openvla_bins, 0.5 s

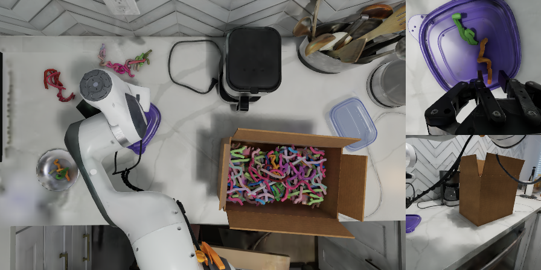R -230 -91 927, -2 5 100, -65 -76 3, 31. Camera 967, 3 -3 -100

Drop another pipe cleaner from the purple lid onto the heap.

127 129 137 128 128 128 91
